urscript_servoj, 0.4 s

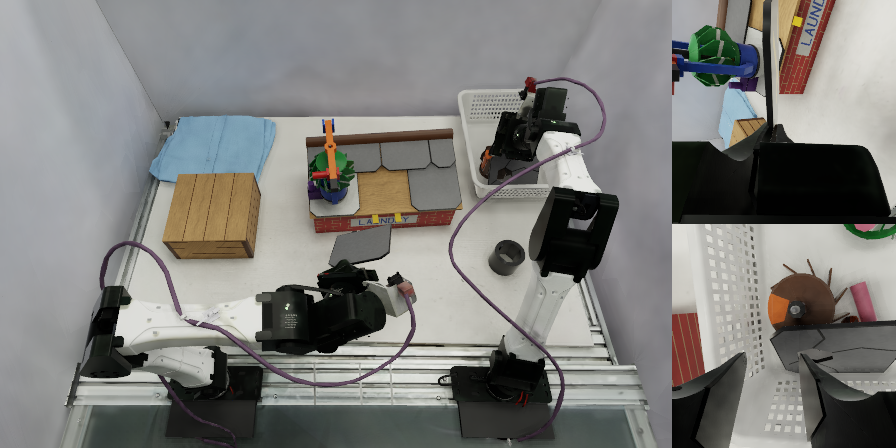R joints -10 122 105 -33 -12 3, 538 -374 132, 67 8 -74, -9 -98 -19, 44. L joints -84 75 64 -34 -52 22, 170 19 247, 83 -35 -44, -55 -30 -78, 4. Camera -157 10 958, 51 3 -86, 1 -100 -4
servoj([-0.1819, 2.1234, 1.8381, -0.5720, -0.2143, 0.0459]) # right
rq_move(121) # right
servoj([-1.4730, 1.3167, 1.1256, -0.6007, -0.9035, 0.3847]) # left
rq_move(242) # left

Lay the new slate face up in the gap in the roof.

servoj([-0.1897, 2.0478, 1.8739, -0.6047, -0.2147, 0.0361]) # right
rq_move(119) # right
servoj([-1.3997, 1.7918, 1.1459, 0.2335, -1.1345, 1.1046]) # left
rq_move(255) # left
